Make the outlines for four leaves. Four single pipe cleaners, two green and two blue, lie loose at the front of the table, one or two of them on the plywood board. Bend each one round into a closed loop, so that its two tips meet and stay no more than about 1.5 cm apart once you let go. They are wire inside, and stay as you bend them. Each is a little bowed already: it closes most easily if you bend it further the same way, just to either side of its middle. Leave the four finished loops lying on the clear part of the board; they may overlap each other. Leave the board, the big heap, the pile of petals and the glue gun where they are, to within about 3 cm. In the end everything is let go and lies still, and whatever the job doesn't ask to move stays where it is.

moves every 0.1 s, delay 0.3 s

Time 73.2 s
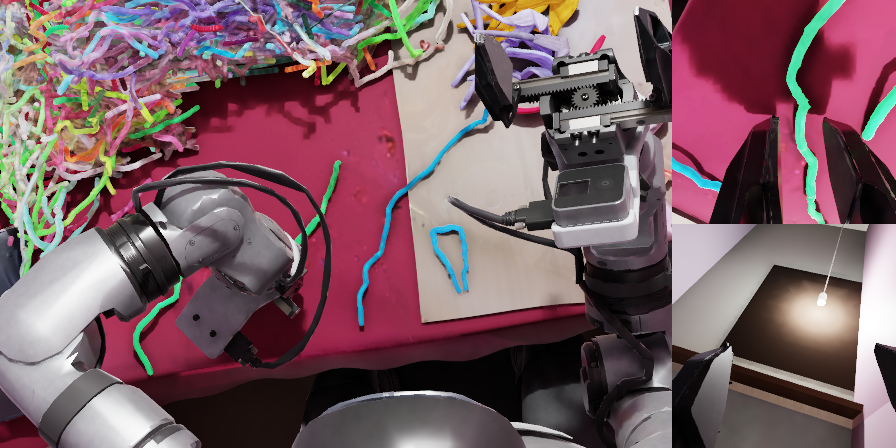C582 R514637290470410532595470506078e535704240 L459737261496600495427500568023e430669249

L503503502
L500500500500500500500
L500500500
L501499500
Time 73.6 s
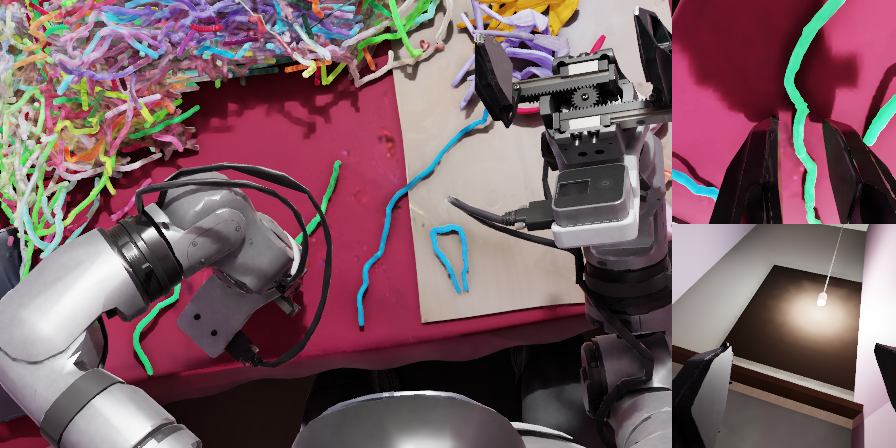C582 R514637290470410532595470506078e535704240 L458738262496600495427500568023e430670249

L501498500
L502498500
L502499500500500499477
L501499501501500499477
L501499501501500500489
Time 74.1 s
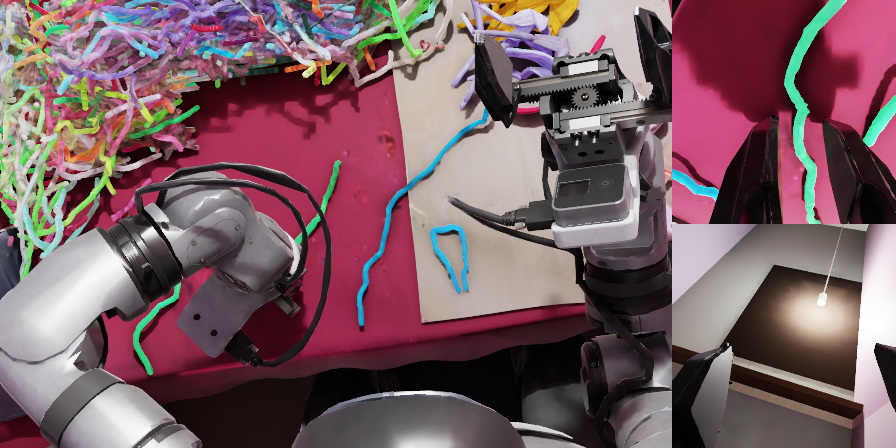C582 R514637290470410532595470506078e535704240 L458738262496600495426501568023e430670249

L501499501
L502499500
L502499500
hold
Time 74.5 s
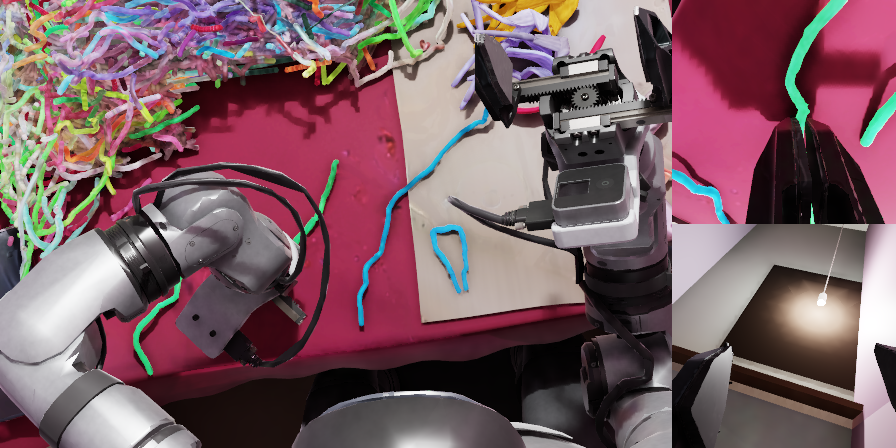C582 R514637290470410532595470506078e535704240 L458738262496600496426500567003e430670249

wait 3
R499501499500500499500 L502493499499499499497
R497501499 L503486498498498498497
R493503498501501496500 L507478494495494496497
R490504497503501493500 L510474491493491494497
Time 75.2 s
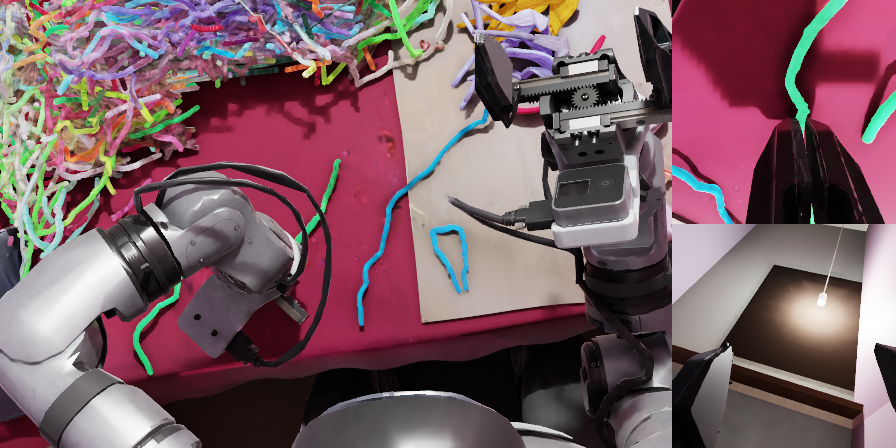C582 R514637290470410532595470506078e535704240 L459737262497600496426500568003e430669249

R484507495504501490500 L516471487490485490497
R481510495505502488500 L518469485487482488497
R477512493506502486500 L519468485485478485497
R476514493507502485500 L519467487483476484497
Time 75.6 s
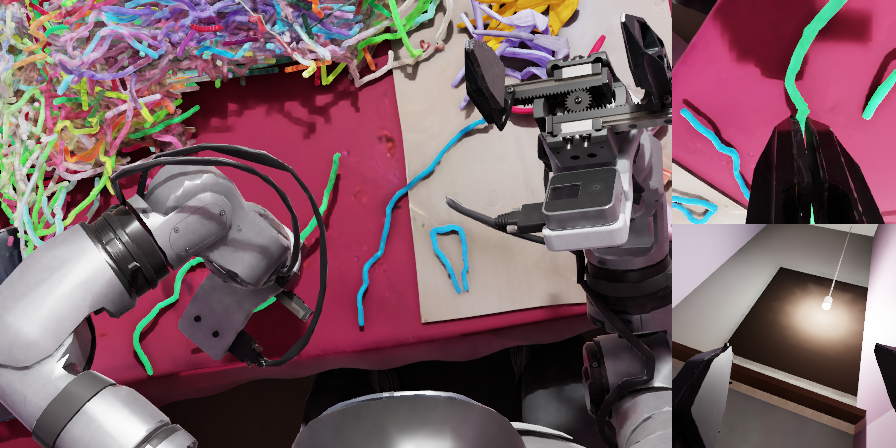C582 R511638289464412530593464504078e536704240 L461729260503599490420508560003e429664248

R475515492507502485500 L517467490483474484497
R476516492507501485500 L517467492483475483497
R477516492507501486500 L514468494483475483497
R477517492507501486500 L512469495483475483497
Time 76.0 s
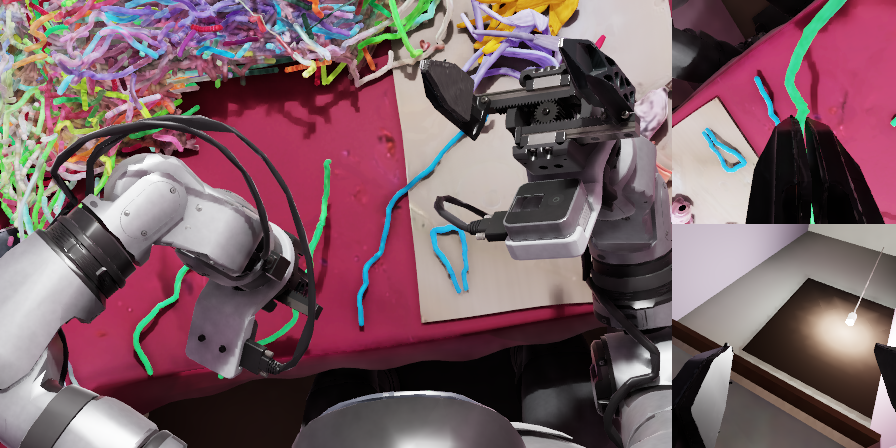C582 R504642287452416525586450499078e537704240 L467719256521595478412528538003e426659245

R478518491507501486500 L510468497484475484497
R478519491507501486500 L509468499484475484497
R480519491507500486500 L508468502484475483497
R480520492506500486500 L506468503483474483497
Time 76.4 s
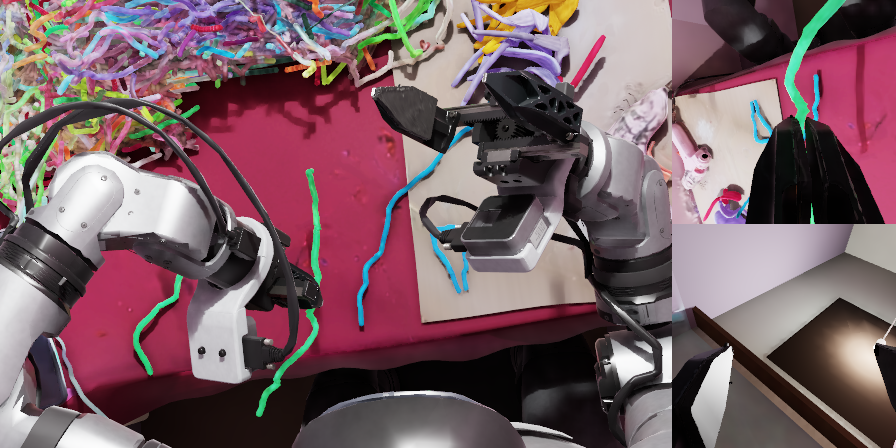C582 R494648284435426518574433493078e538703241 L472707253548582470414550500003e423655240

R481520491506500487500 L503468505483475483497
R481521491507500487500 L502467506483475483497
R483521490507499487500 L500467508484475483497
R484522490507499487500 L498467509484475483497
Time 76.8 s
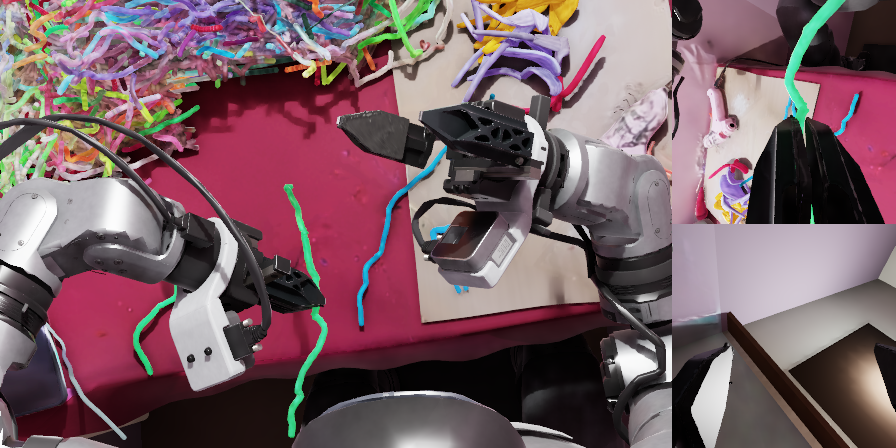C582 R488655281425436513563423487078e539703241 L474697253568568473427560469003e421653234

R485522490507499488500 L497467511484476483497
R485522490507499488500 L496467512484476483497
R487522490507499489500 L495469514484477483497
R488520490507499489500 L494471514485478484497
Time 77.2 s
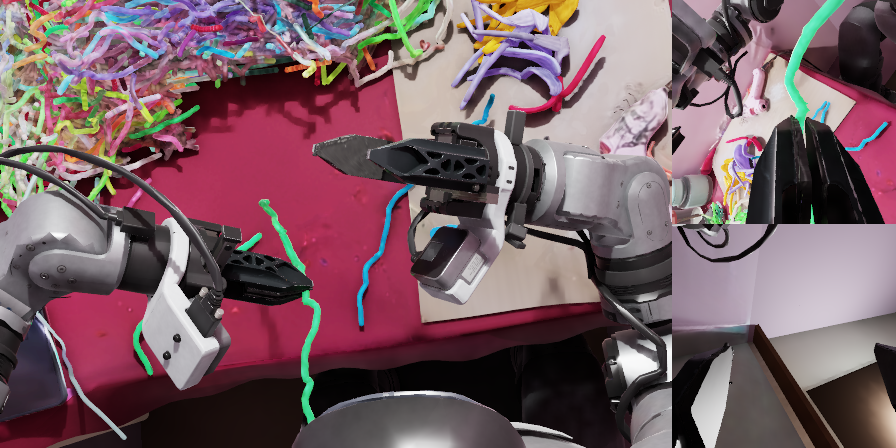C582 R481663277414450506548415480078e539703241 L473685256587548488456563435003e419652225

R491517491506499491500 L495476514487481487497
R493514492505499493500 L497480513489484489497
R496509494503499496500 L502488510492489493497
R497505496 L505492508496493495497
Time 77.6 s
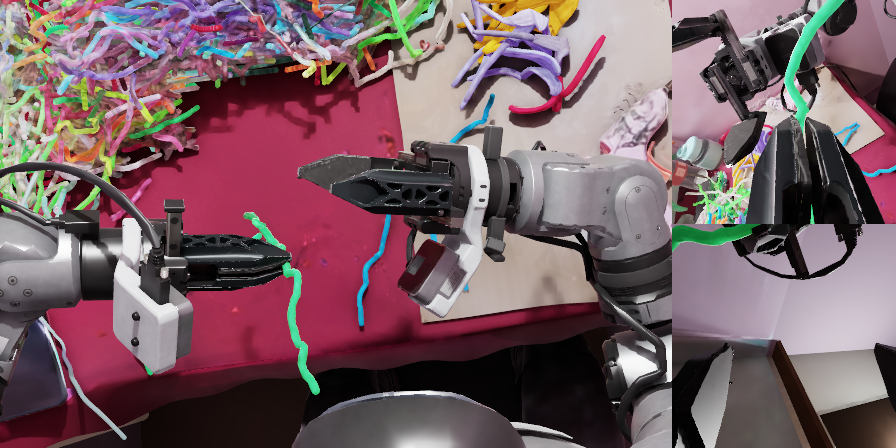C582 R476671274407463501536410473078e539703241 L471675261595531506487555417003e418652218

R499501498 L504496505498496498497
L501497503
R502498500 L500498502
R502498500 L499498502
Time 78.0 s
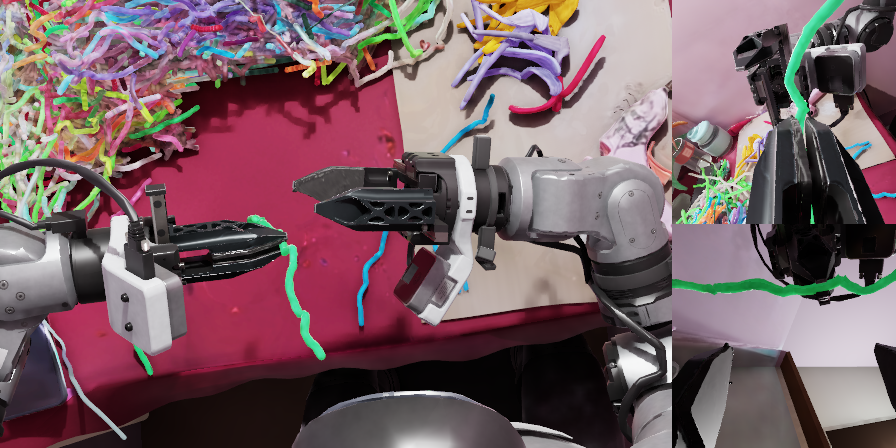C582 R474674272405467499531410471078e540703241 L473672263596526512498549413003e419652215

R502497500 L499498502
R501498500 L499499502
R501498500
R501498501
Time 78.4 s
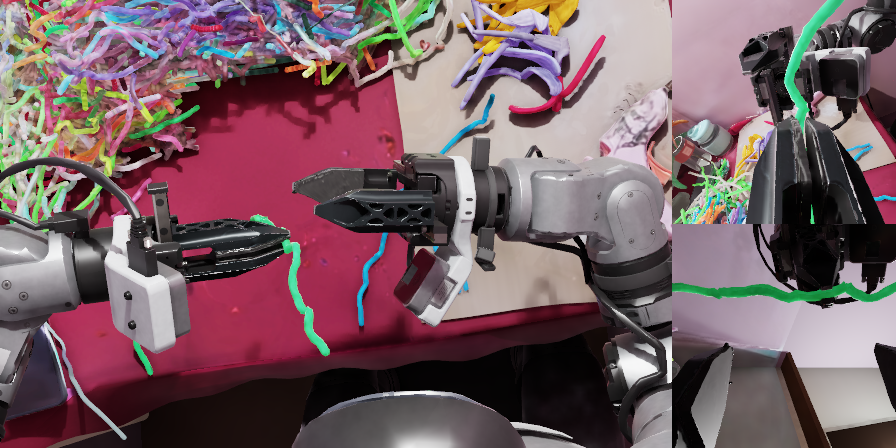C582 R474674272405467499531410471078e540703241 L473672263596526513499548413003e419652215

R501498500
hold
hold
hold
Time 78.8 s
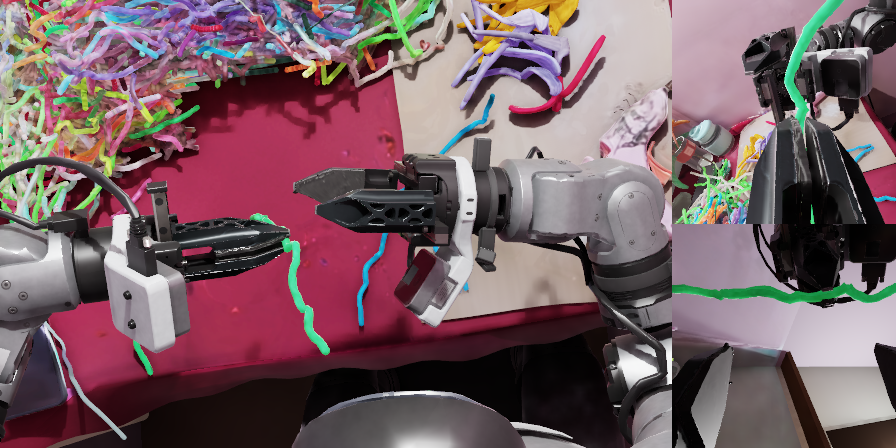C582 R475674272406467499532410471078e540703240 L473671263596525513499549413003e419652215

hold
L505504501503497499497
L511508503505493498497
L516512501504494499497
L519512499503497500497
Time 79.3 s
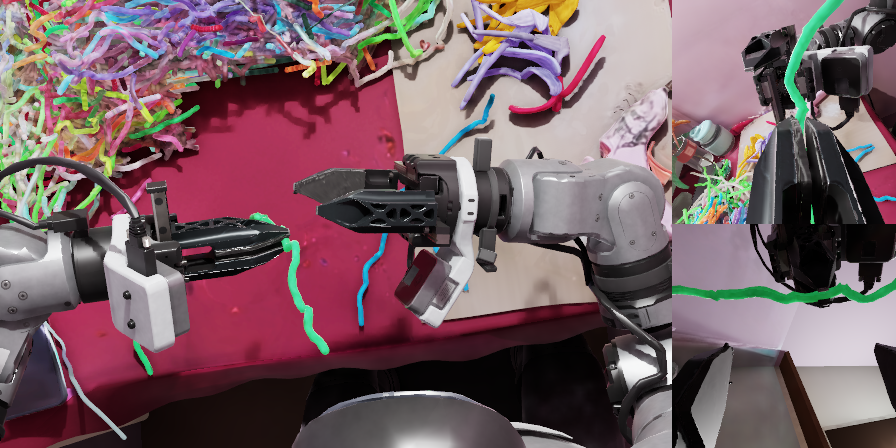C582 R475674272406466499532410471079e540703240 L473671265596524516502550413003e419652215

L519509501
L518508503
L511503511
L505498516
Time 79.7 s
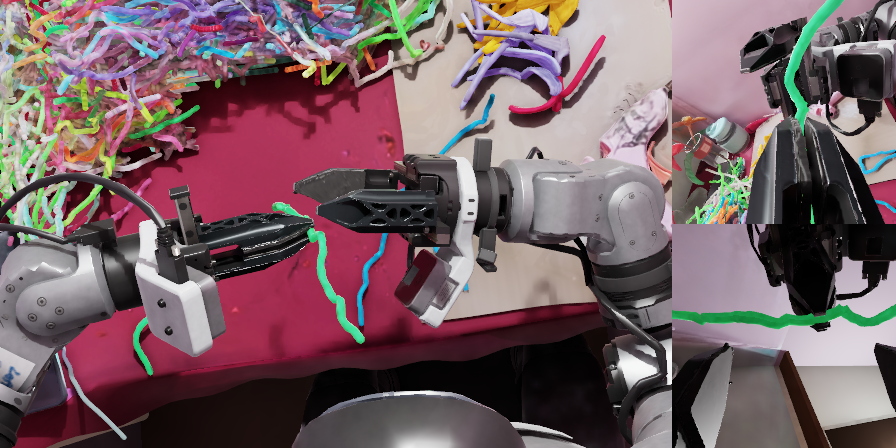C582 R475674272406466499532410471079e540703240 L479674266595522523508555417003e419652216

L500492523
L498489526
L497487530
L497486530
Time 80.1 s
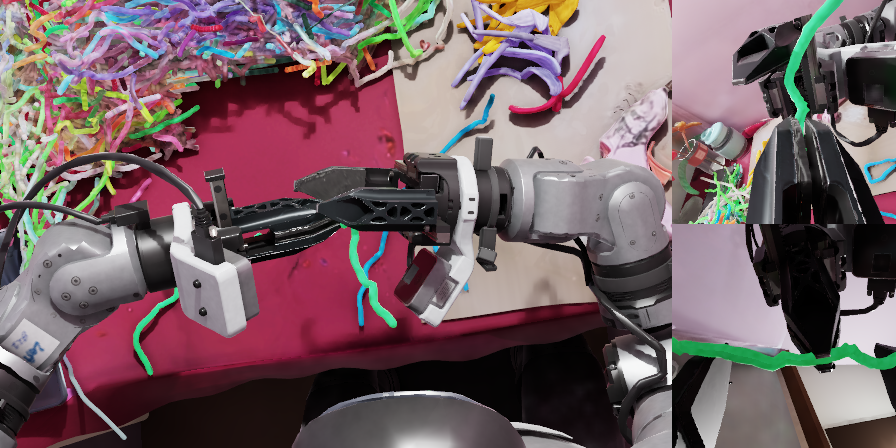C582 R475673273406466500532410471079e540703240 L482674270595523520505553416003e419652222

L497486531
L496485531
L496488526
L497490521
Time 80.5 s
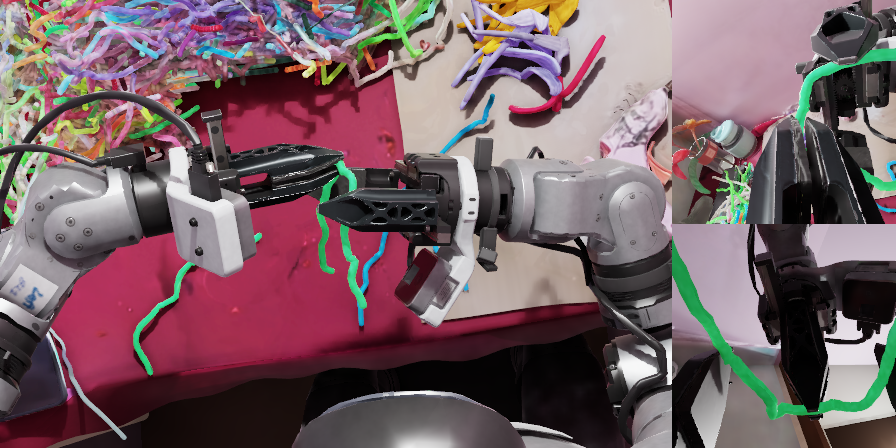C582 R475673272406466499532410471079e540703240 L482671279595523521506553415003e420651229

L497492512
L498494506
L498495502
L499496501
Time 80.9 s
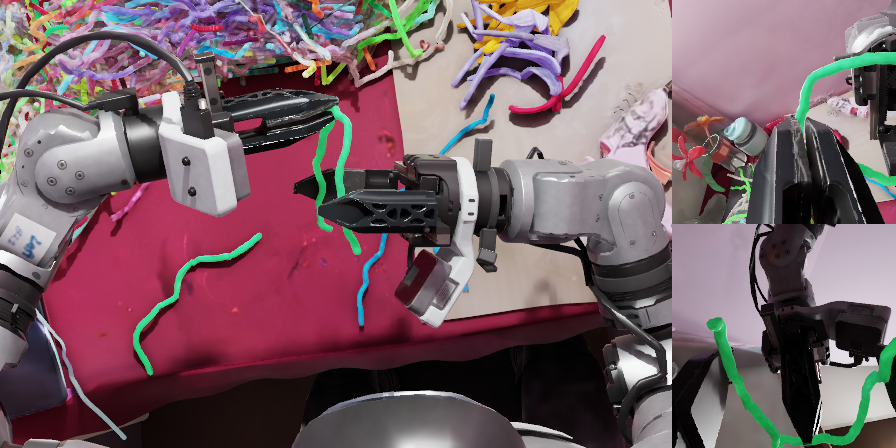C582 R475674272406466499532410471079e540703240 L482669287595523521506552415003e422651235

L500496501
L500496501
L500497501
hold
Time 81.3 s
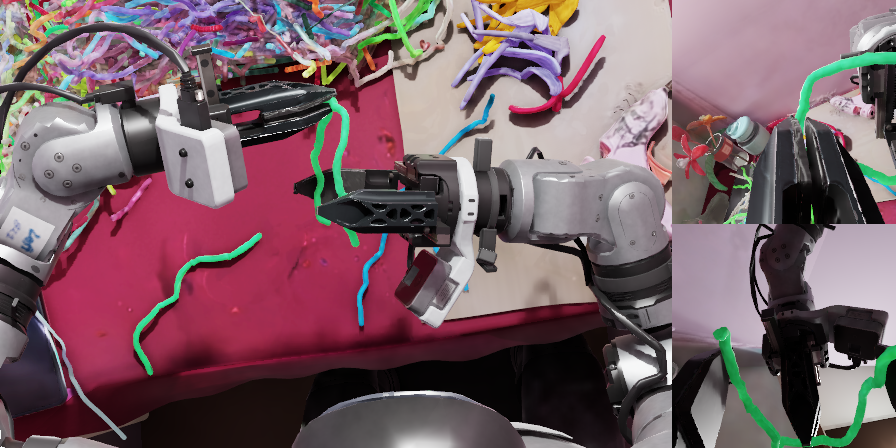C582 R475674272406466499532410471079e540703240 L481668287595523522506553415003e422651235

hold
hold
hold
R500500501500500499460
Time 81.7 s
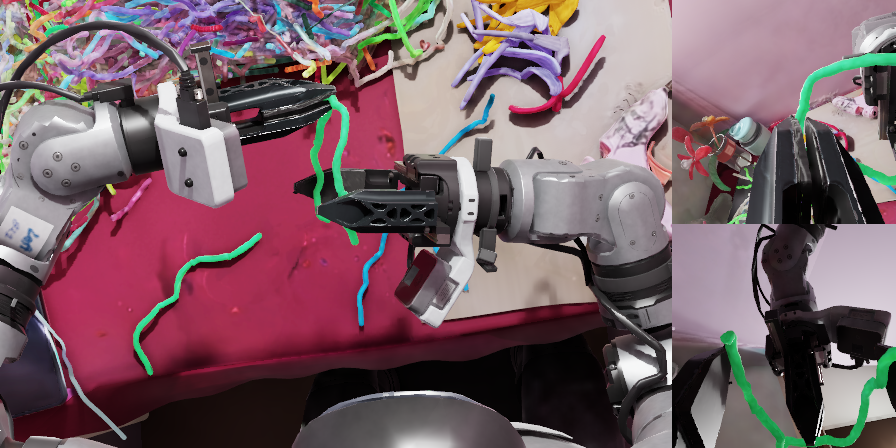C582 R475674272406466499532410471079e540703240 L481668287595523522507553416003e422651235

R500500500501500499460
R500499500500500500465
R501499500500500500484
R501499501500500500494
hold
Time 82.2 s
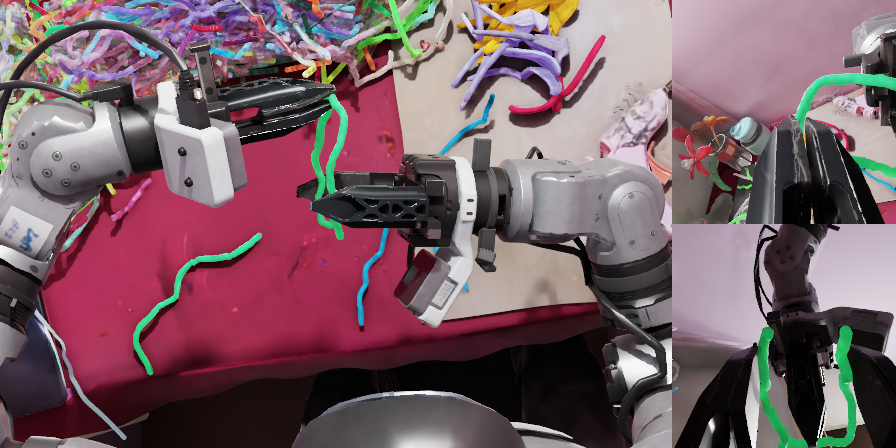C582 R475674272406467499532410471036e540703241 L481668287595523522507554416003e422651235

hold
hold
hold
hold
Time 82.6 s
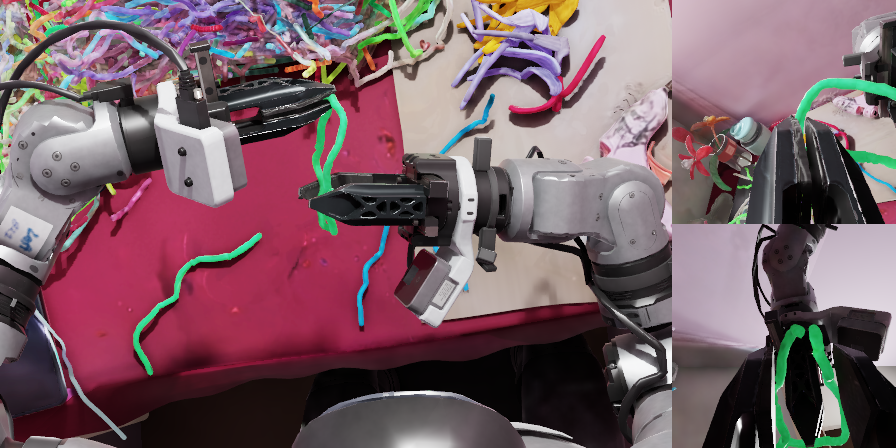C582 R475673272406467499532410471031e540703241 L481668287595523522507554416003e422651235

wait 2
R504499501500501501540 L490499501499499501497
R509498502500501502540 L479497502
R522482510499504510535 L475507512494495507497
R533466516498507517516 L478518519491493512497
R540452521496510524506 L494536522486490519497
R544445522495510527500 L507548520483489522497
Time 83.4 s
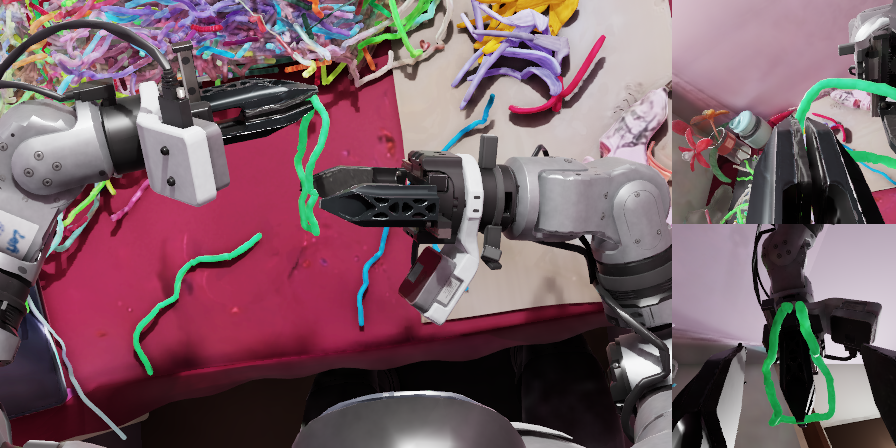C582 R477672273407464501534411471073e541703241 L476668288594527523506553415003e422650235

R542447518495508527500 L519553514483488523497
R540453514495506525500 L526553507484489521497
R537459511495505523500 L529553501485489521497
R536462508494503522500 L532551499485489520497e522500529
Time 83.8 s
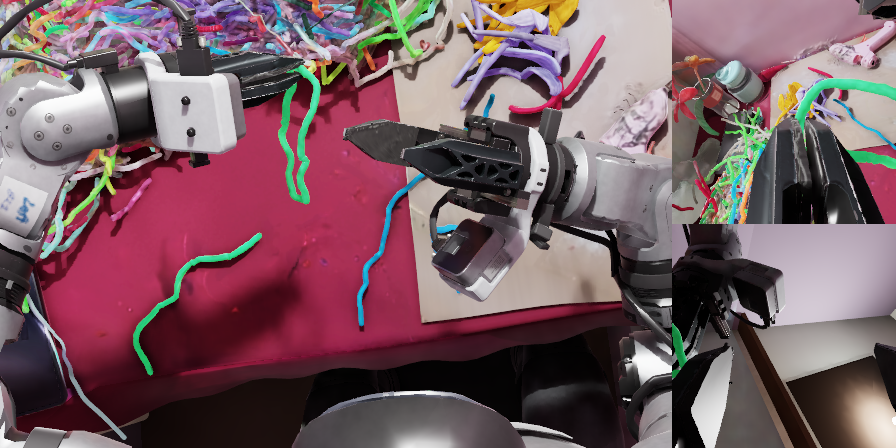C582 R491655280422439513556422471078e542703241 L477680296582551527505540408003e425649240

R535466506494501521500 L533551495485489520497e529502533
R534469505493499521500 L539548492486490519497
R529474504493498518500 L537544491489489519497
R526478503492497517500 L535542489489489518497
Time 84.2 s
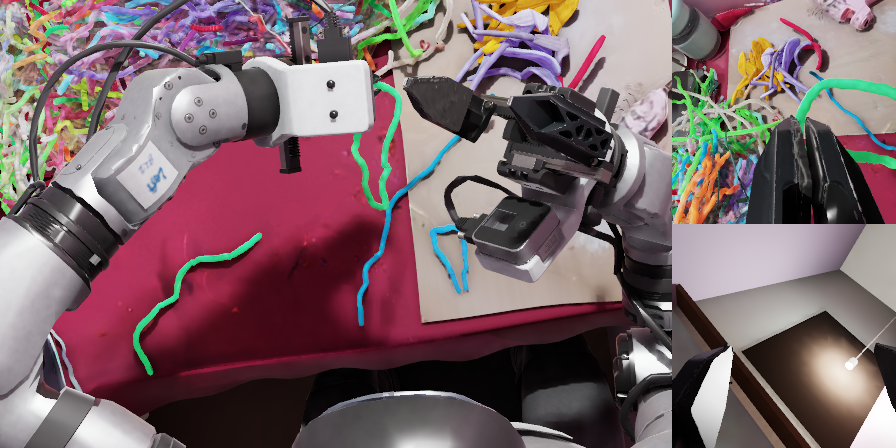C582 R504642284442421521574438473078e541703241 L490698294564574523507524403003e434647250

R522483502492496514500 L534539488490490516497
R520487501491496513500 L532539489491490515497e551522519
R516491502491496511500 L530538488492491513497e549527513
R513493502492495509500 L529536488493492512497
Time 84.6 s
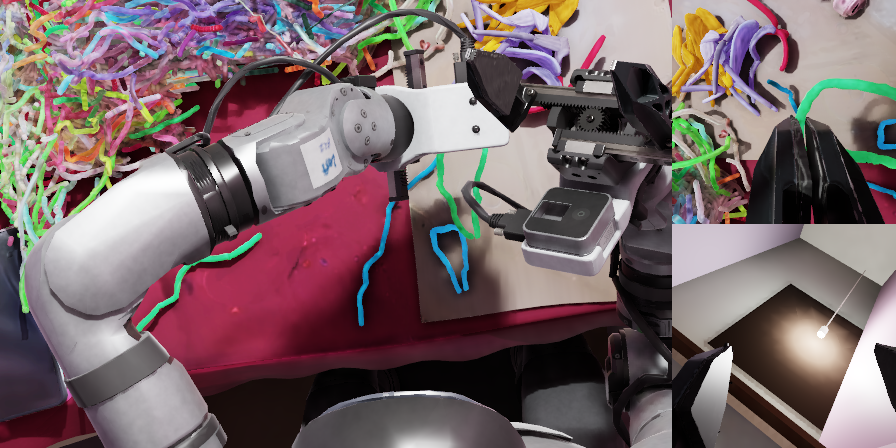C582 R513633285459413527586453480078e539704240 L506714289544588516510513401003e451651261

R509496501493496506500 L521530492496493509497
R506498501494497505500 L513527496497493508497
R503500500496498503500 L505522500499495505497
R501500500 L502520502500497504497
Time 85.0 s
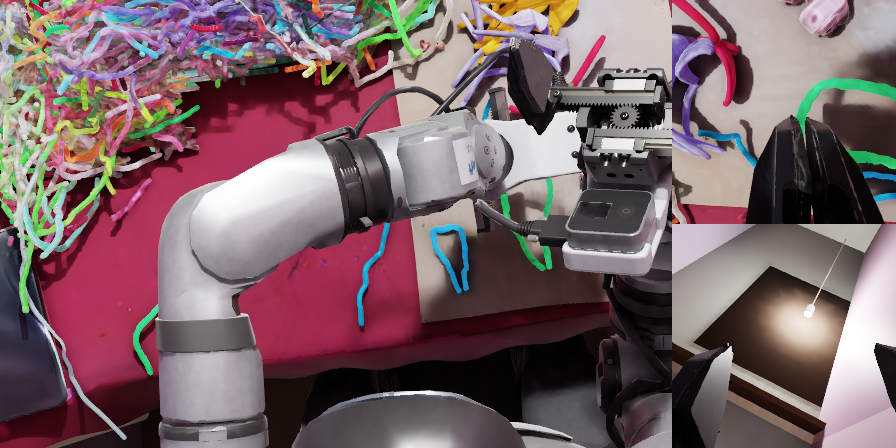C582 R519630286468411533592463490078e538704239 L518727282530595510516505401003e467659264

L497513504501498503497
R498501500 L497507504502500503497
R498501499 L495503504
R498501499 L496503502
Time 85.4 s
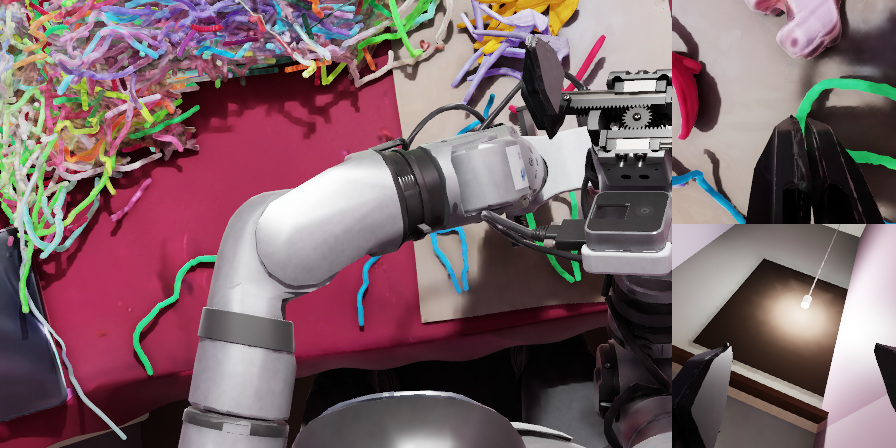C582 R520630286471411536594466493078e538704239 L521733281527596508520503402003e474663263

R498501499 L496502502
R498501500 L496502502
L497502501
L498501501
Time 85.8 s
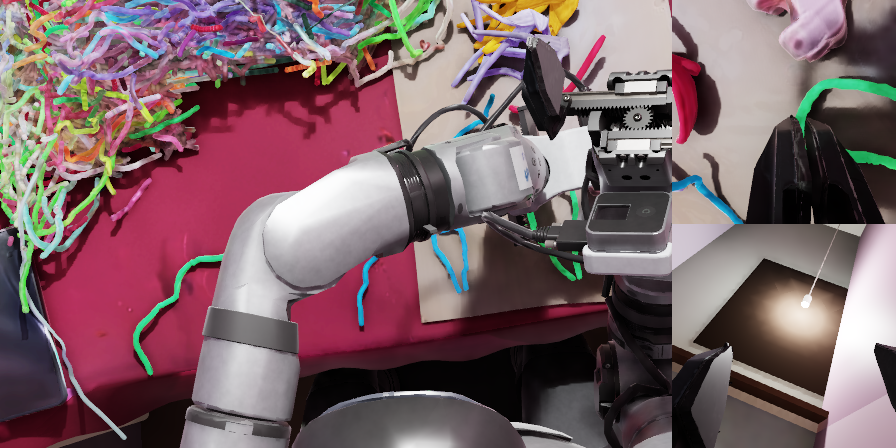C582 R520630286471411536594466493078e538704238 L521734282526596509520504402003e475664263

hold
hold
hold
hold
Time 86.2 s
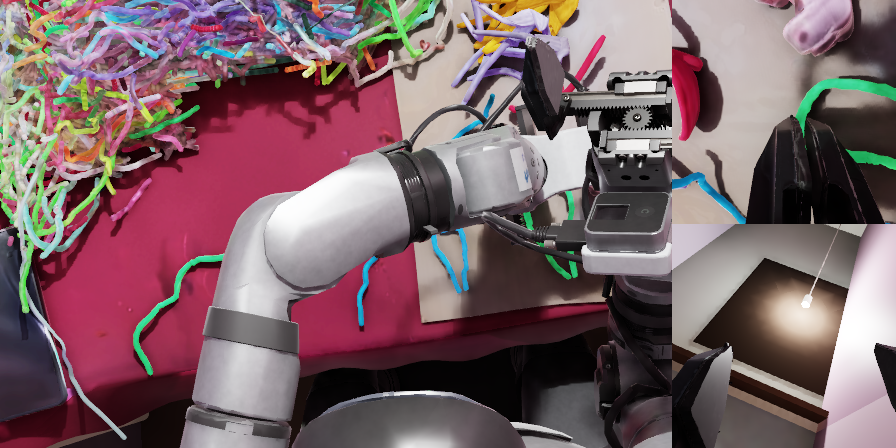C582 R520630286471412536594466493078e538704238 L520734282525596510520505402003e475664263

L496490501499499500521
L492479501499498501521
L478471501496495502515
L470469499494494503500
L455474500491489507500
